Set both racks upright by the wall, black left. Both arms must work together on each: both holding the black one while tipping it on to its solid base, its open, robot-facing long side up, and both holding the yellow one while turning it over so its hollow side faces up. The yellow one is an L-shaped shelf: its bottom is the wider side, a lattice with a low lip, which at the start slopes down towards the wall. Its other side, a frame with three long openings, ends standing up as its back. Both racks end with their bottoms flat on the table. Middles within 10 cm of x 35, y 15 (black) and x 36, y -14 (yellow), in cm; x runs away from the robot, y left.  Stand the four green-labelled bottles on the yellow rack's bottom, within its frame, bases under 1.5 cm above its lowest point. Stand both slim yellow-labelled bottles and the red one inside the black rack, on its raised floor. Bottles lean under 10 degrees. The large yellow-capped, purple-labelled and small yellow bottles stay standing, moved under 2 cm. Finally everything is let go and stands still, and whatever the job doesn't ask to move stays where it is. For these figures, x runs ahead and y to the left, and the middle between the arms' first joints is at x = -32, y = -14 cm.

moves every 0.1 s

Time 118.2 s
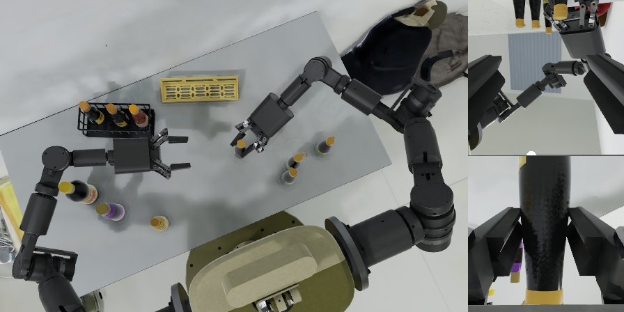C580 R501856320441562448566500425034e613803331 L468820311597524511489500599062e369798233

R499491500
R499497500
hold
hold
R491500509500503500490e495501500
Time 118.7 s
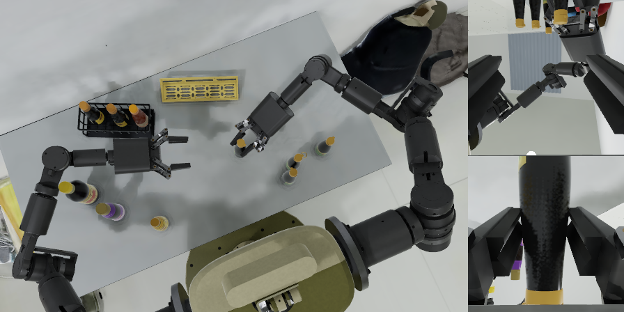C580 R500854320440562449566500424034e612802331 L468820311597524511489500599062e369798233

R468502531502511500490e482502500
R441503558504521500490e465502500
R423500576504529500490e451501498
R418496582502533501490e442498494
